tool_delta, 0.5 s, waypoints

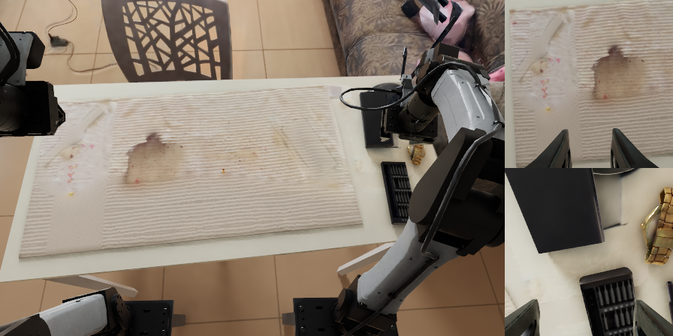R 374 626 386, 13 98 11, 97 -11 -20, 61. L -288 411 277, -2 88 48, 100 -1 6, 29. Camera 728, 4 90 43, 100 -5 0

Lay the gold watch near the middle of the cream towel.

R515553516506486537506 L500503493500502503501
